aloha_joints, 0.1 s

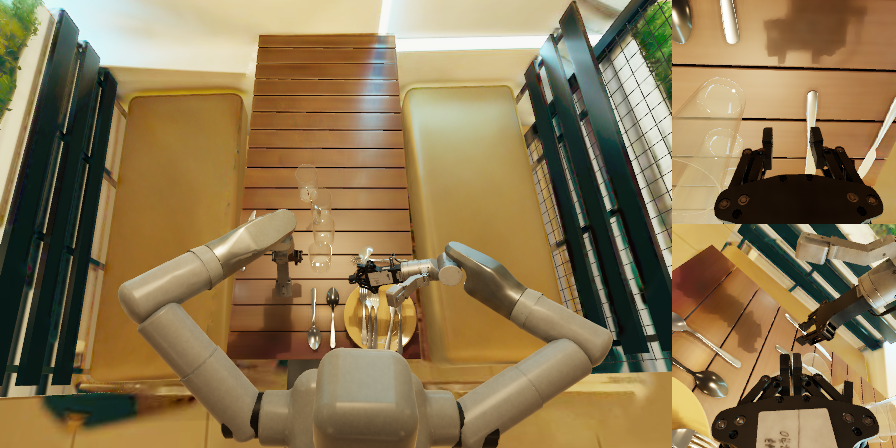R joints 101 58 -121 -110 37 -34 25, 325 6 228, -9 95 -30, 70 27 66, 2. L joints -121 38 133 -100 -4 -35 -60, 398 196 128, -1 0 -100, -9 100 0, 33. Camera 68 54 1231, 39 0 -92, 4 -100 1
[-2.120, 0.671, 2.317, -1.746, -0.062, -0.619, -1.056, 0.47, 1.755, 1.012, -2.103, -1.921, 0.643, -0.594, 0.438, 0.03]

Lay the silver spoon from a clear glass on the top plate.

[-2.039, 0.657, 2.300, -1.613, -0.008, -0.695, -1.033, 0.48, 1.757, 1.080, -2.124, -1.987, 0.491, -0.597, 0.413, 0.00]
